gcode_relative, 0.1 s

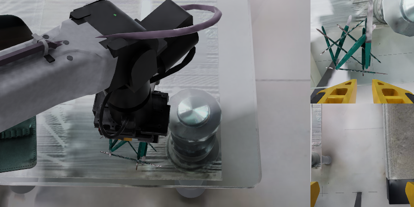R 279 -357 306, 49 0 -87, -3 -100 -1, 94. L 258 73 65, 0 1 -100, -9 -100 -1, 15. Camera -5 1 696, 44 7 -89, 3 -100 -6

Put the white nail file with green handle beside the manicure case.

T2 G91 G1 X0.7 Y0.6 Z-3.5 A-0.2 B-0.3 C0.2 S13.3
